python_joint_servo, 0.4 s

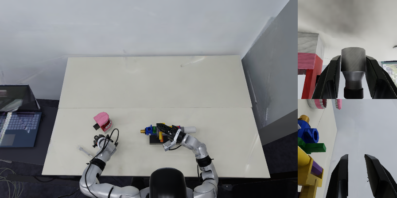R joints -30 -23 10 -9 -45 -33 31, 323 14 198, 50 86 -7, 0 9 100, 22. L joints -37 76 -53 0 59 3 -58, 312 346 41, 45 52 -73, -77 63 -2, 30. Camera -9 57 1138, 45 0 -89, -2 -100 -1
right.servo_j([-0.522, -0.399, 0.177, -0.155, -0.791, -0.582, 0.534])
right.gripper.move(0.022)
left.servo_j([-0.650, 1.334, -0.928, -0.004, 1.026, 0.045, -1.020])
left.gripper.move(0.030)

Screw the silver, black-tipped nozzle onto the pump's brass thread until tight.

right.gripper.move(0.021)
left.servo_j([-0.711, 1.350, -0.768, -0.215, 0.592, 0.055, -1.220])
left.gripper.move(0.000)
